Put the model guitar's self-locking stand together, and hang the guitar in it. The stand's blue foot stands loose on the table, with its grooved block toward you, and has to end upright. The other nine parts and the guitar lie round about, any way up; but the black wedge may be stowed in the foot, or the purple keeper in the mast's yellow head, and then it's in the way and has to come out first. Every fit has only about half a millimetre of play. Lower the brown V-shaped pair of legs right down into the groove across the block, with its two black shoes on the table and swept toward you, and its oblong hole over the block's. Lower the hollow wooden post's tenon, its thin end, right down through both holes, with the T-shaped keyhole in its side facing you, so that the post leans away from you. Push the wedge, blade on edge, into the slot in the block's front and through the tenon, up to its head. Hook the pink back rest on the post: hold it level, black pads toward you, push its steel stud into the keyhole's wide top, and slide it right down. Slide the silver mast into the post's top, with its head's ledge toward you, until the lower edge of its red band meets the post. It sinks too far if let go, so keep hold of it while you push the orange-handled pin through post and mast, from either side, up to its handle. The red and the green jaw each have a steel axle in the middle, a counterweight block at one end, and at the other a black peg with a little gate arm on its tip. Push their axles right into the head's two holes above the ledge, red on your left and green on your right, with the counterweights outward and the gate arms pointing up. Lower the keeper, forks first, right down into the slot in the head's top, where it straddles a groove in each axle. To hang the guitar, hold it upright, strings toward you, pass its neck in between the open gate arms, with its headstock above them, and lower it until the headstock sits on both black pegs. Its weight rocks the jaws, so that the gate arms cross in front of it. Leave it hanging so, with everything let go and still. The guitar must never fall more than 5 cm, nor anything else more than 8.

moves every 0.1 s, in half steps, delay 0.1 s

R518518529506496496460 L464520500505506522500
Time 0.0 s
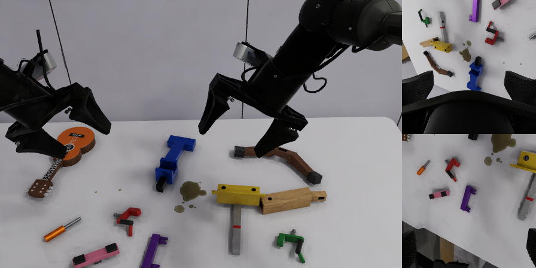C538 R507601378448585492584553510100 L452604383560579514420558514100

R537536558512492495460 L428542502509514547500
R563556590521486491460 L426540502511514549500
R580566607525482489471 L438526506510512539500
R592570610527480488485 L465510508507506520500
R596572606527478488500 L486500507506502508500
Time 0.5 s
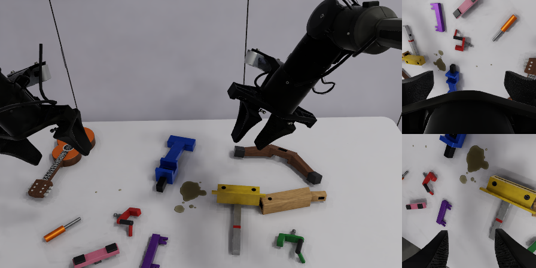C538 R516612390452588494585548520040 L442611382541590512410538523100

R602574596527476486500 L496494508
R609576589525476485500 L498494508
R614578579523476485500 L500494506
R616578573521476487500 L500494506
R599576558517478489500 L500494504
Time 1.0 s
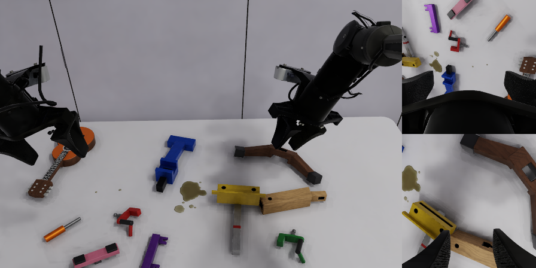C538 R540632409461592500584536540038 L440612382539591513409535523100

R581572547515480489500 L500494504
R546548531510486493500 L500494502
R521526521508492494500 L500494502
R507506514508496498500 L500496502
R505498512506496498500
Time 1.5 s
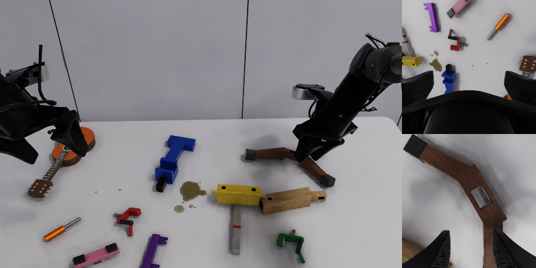C538 R549642413464593501582531548038 L440611383539591514409535524100

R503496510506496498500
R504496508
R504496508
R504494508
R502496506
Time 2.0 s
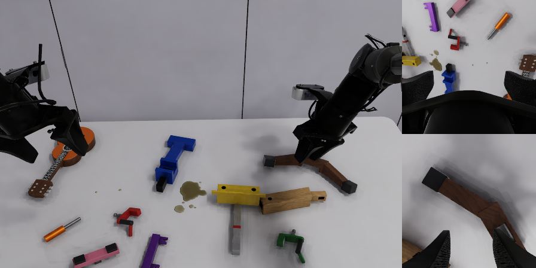C538 R549643413464593501582530549038 L440611383539591514409535524100

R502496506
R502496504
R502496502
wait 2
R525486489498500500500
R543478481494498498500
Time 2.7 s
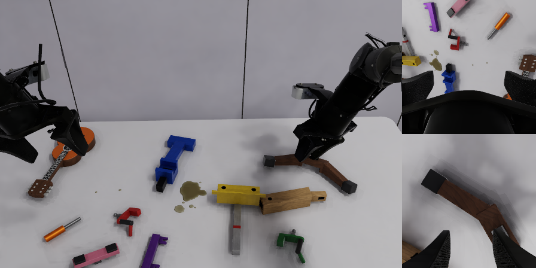C538 R550642414465594502581530550038 L440611383539591514409535524100

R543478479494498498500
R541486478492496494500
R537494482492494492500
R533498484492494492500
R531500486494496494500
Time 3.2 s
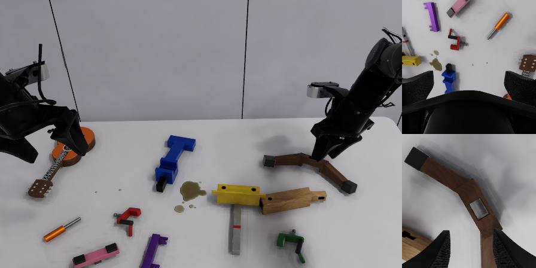C538 R558640412469595499582527550038 L440611383539591514409535524100

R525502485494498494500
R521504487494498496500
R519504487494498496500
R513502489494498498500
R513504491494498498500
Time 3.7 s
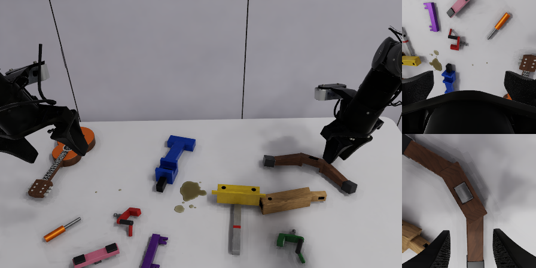C538 R563641411473596497582525551038 L440611383539591514409535524100

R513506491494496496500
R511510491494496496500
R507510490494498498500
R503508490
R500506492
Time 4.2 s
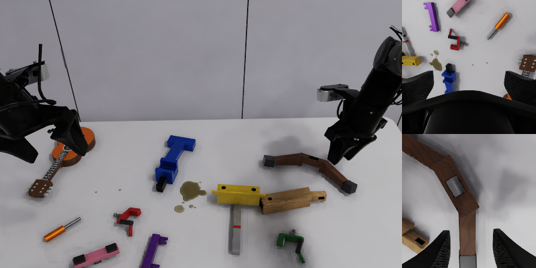C538 R566641410476597496582522553038 L440611383539591514409535524100

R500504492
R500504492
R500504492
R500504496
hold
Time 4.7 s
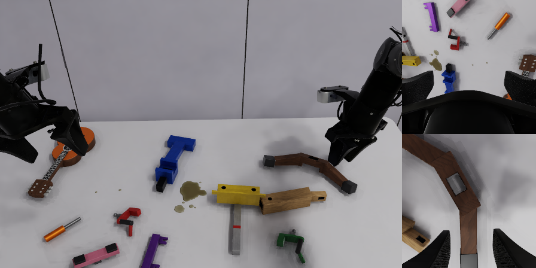C538 R566642410475597495582524552038 L440611383539591514409535524100

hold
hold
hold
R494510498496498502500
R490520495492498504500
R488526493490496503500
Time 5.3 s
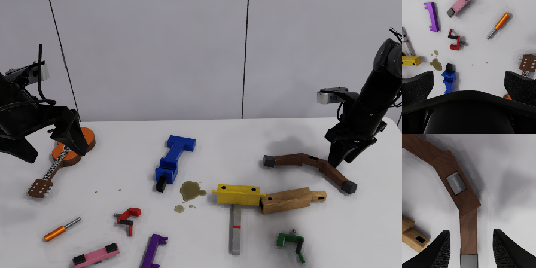C538 R565643409475597493582525552038 L440611383539591514409535524100

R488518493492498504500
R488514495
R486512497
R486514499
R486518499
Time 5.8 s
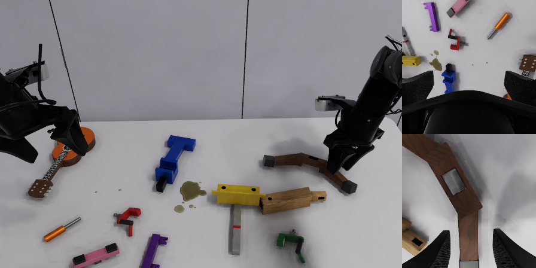C538 R565646408474596489581528552038 L440611383539591514409535524100

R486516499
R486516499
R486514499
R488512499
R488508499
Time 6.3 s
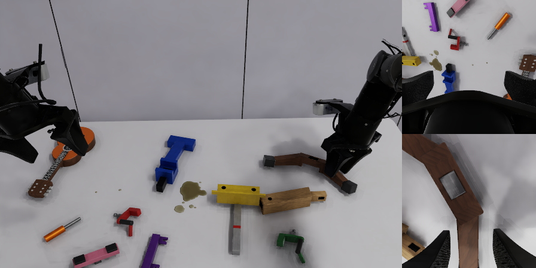C538 R565648408475596489581528552038 L440611383539591514409535524100

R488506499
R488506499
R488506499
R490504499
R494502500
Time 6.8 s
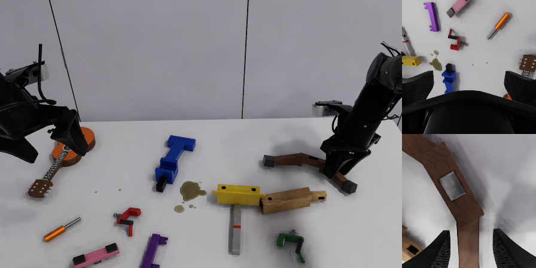C538 R564649408474596489581528552038 L440611383539591514409535524100

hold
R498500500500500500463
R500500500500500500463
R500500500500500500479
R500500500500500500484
